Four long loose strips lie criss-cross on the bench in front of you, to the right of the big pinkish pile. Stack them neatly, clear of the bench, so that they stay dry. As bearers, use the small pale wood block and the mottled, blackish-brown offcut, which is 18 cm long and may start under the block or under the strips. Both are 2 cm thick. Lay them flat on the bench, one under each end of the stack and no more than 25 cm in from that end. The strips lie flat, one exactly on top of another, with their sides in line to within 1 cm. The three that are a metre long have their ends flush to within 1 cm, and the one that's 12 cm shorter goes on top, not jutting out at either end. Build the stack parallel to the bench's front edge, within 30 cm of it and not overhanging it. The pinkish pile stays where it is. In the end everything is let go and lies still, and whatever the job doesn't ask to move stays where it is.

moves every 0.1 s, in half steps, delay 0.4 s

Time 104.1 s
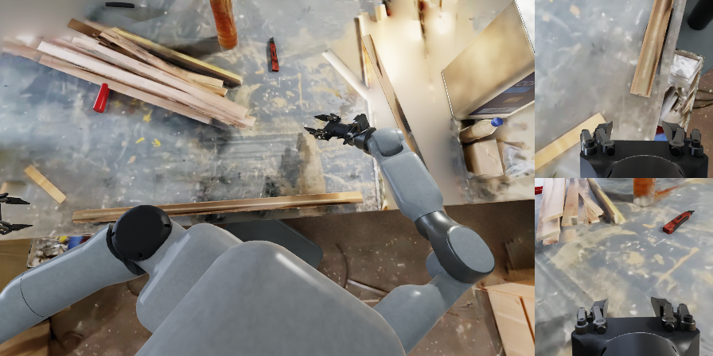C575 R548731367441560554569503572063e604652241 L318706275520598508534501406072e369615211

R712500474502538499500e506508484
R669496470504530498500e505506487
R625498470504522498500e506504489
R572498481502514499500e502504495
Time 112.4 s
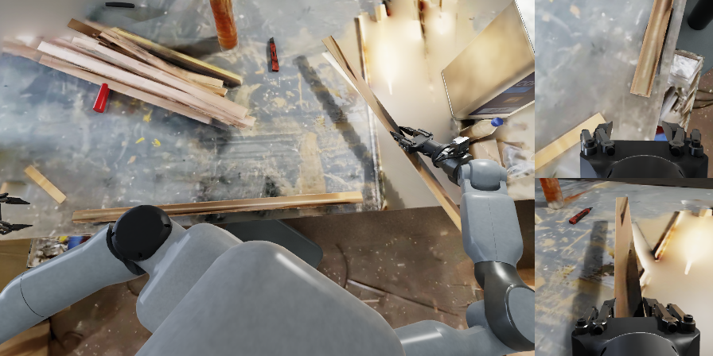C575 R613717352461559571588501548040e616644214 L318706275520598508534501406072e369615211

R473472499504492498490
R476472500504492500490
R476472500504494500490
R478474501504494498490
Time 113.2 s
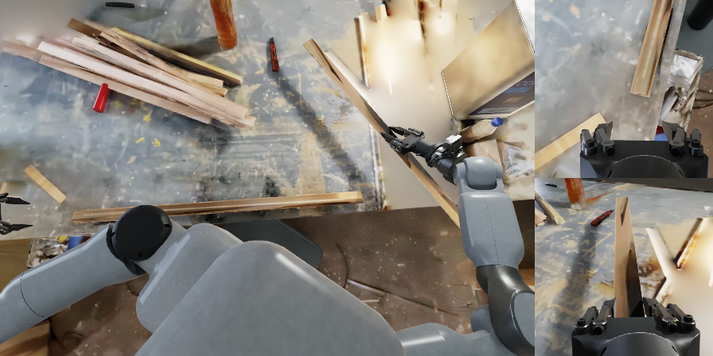C575 R602713349454559567583501556040e617642212 L318706275520598508534501406072e369615211

R470474502504492498490
R472476502504494498490
R470476501503494501490
R477476502503494501490
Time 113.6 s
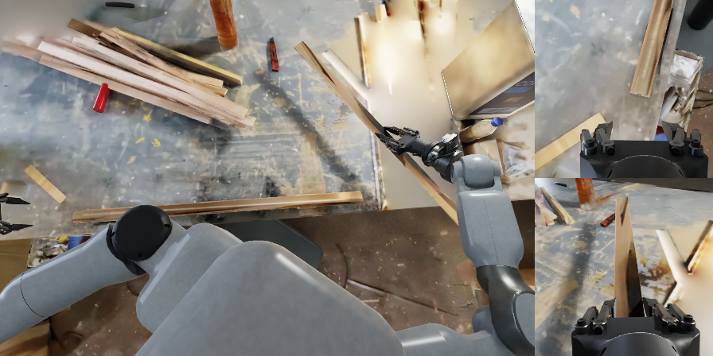C575 R597712348451559565580501560040e617641212 L318706275520598508534501406072e369615211

R477476504504494500490
R473478503504494500490
R466478502504492500490
R469478503504492498490
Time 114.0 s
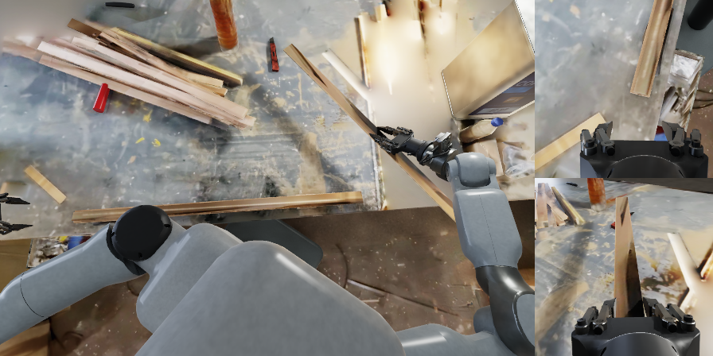C575 R591710347449559562578501563040e617641212 L318706275520598508534501406072e369615211

R469476503504492498490
R466476502503492501490
R468478501503492501490
R470480502503494501490
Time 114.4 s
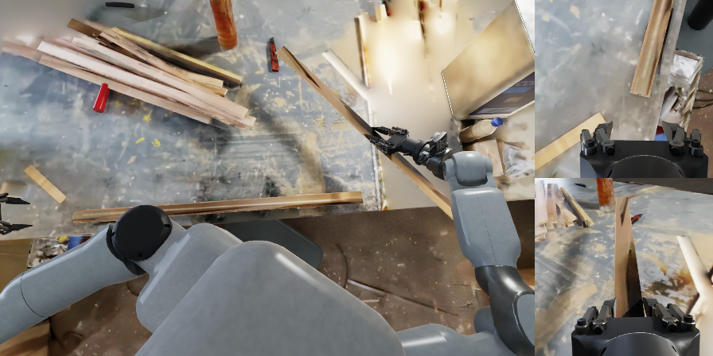C575 R586709346446559560575501566040e617640212 L318706275520598508534501406072e369615211

R470480502504494498490
R470480502504494498490
R469480503504492500490
R469480503503492501490
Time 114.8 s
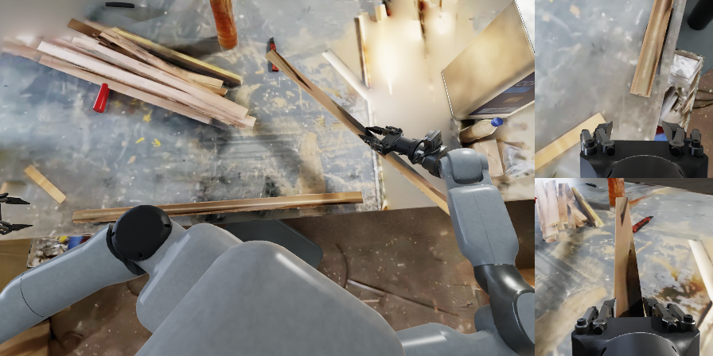C575 R581708345443559558572501570040e617640213 L318706275520598508534501406072e369615211

R465480500503492501490
R465480500504492500490
R468480501504492498490
R472480502502494499490
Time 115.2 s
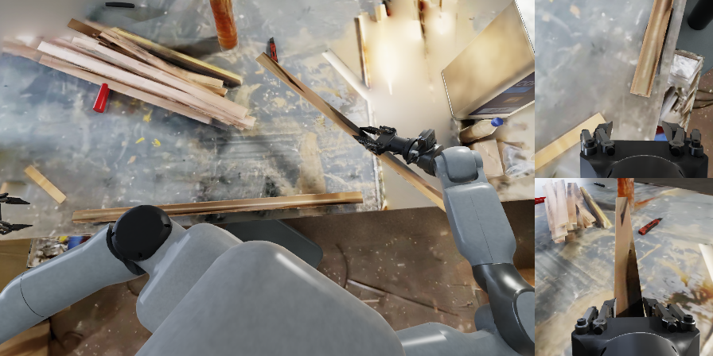C575 R575707345441559555569501573040e617639213 L318706275520598508534501406072e369615211

R470480502503494501490
R468482501503494501490
R465482500504492500490
R465482500504492500490
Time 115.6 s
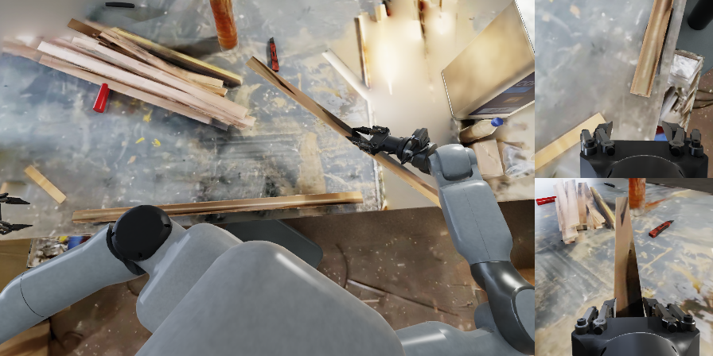C575 R569707344439559552565501576040e617639215 L318706275520598508534501406072e369615211

R467482500503492501490
R467482500503492501490
R465482500503494501490
R470484501504494500490
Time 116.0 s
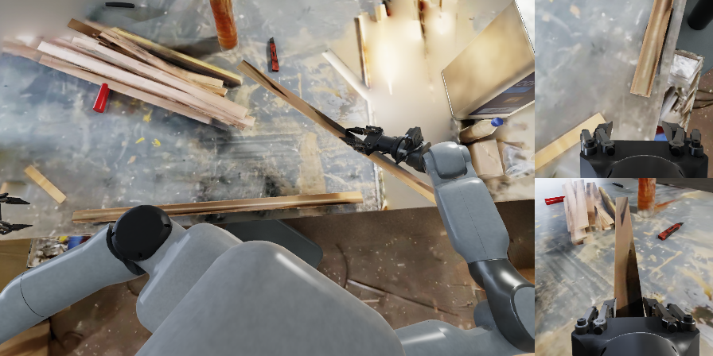C575 R564706343436559550562501578040e616639216 L318706275520598508534501406072e369615211

R470484501504494500490
R470484501502494499490
R467486500502492499490
R467484500504492500490
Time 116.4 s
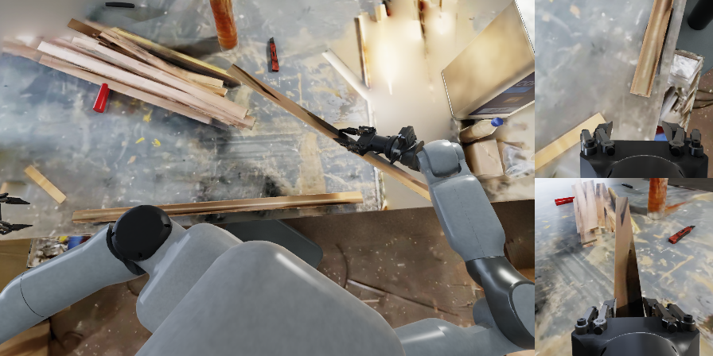C575 R558706342434559547558501581040e616639217 L318706275520598508534501406072e369615211

R466484498504492500490
R466486498503494501490
R467486500503494501490
R470484501503494501490
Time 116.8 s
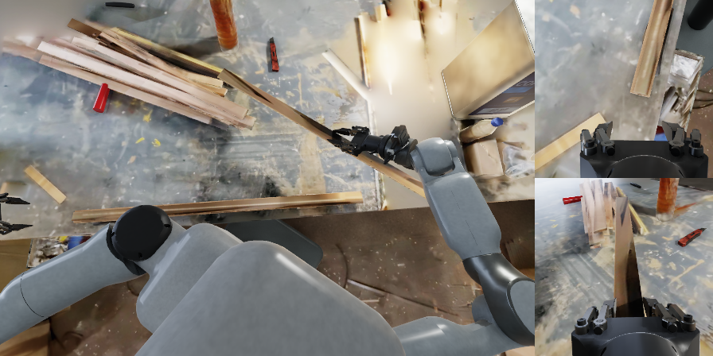C575 R552705341432559544555501583040e616639218 L318706275520598508534501406072e369615211

R469486499503494501490
R468486497503494501490
R466486498502494499490
R466488498504492498490
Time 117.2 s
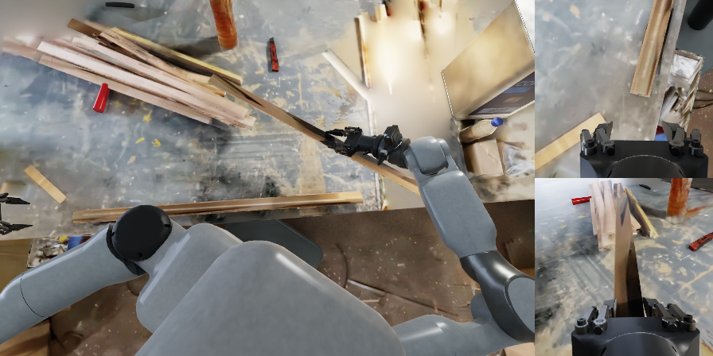C575 R547705339431559541552501586040e615639220 L318706275520598508534501406072e369615211

R466486498504492500490
R466486498503494501490
R468488497503494501490
R471488498503494501490
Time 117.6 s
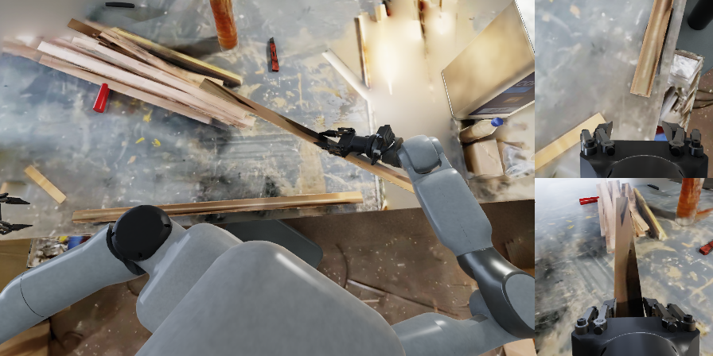C575 R541705338429559538548501588040e615639221 L318706275520598508534501406072e369615211

R470488496503494501490
R467490495503494501490
R464490494503492501490
R467492495503492501490
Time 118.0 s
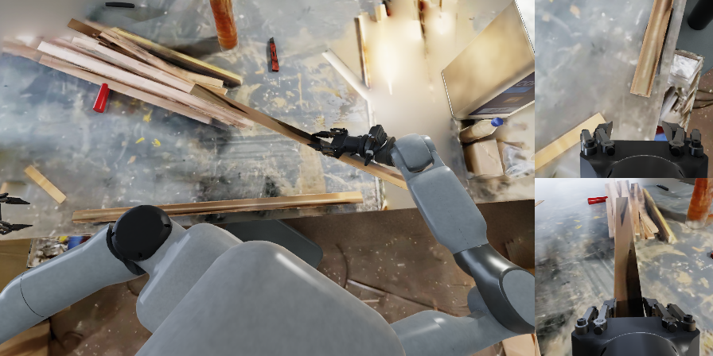C575 R535705337428559535545501589040e614639223 L318706275520598508534501406072e369615211

R466492493503494501490
R465492491503494501490
R465492491503492501490
R470492496503494501490
